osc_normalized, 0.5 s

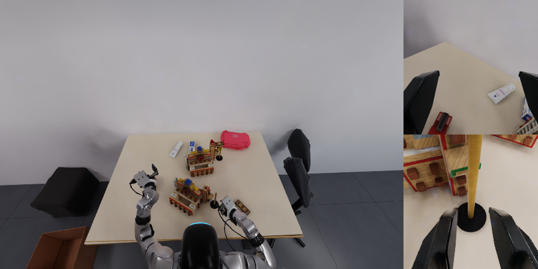R 287 -108 86, 64 59 -50, 68 -74 0, 29. L 383 290 275, 90 43 -9, 43 -84 32, 75. Camera -61 -8 1004, 70 1 -72, 2 -100 1

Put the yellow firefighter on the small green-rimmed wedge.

[0.000, 0.000, 0.000, 0.000, 0.000, 0.000, 0.28, -0.072, 0.289, -0.138, -0.280, 0.016, 0.495, -0.86]
